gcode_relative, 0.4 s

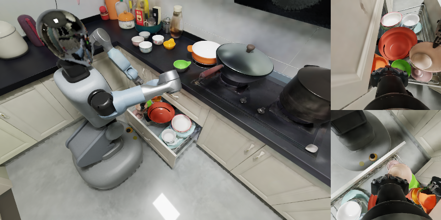R 300 -11 287, -10 24 -97, 62 78 13, 4. L 483 74 269, 29 -39 -88, -96 -9 -28, 2. Camera -108 -725 1334, 43 43 -79, 72 -70 1

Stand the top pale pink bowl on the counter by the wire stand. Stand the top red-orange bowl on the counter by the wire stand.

T1 G91 G1 X19.2 Y-17.8 Z38.8 A-1.2 B-1.0 C-2.3 S0.0
T2 G91 G1 X-47.2 Y12.5 Z13.5 A0.0 B3.2 C0.2 S0.0
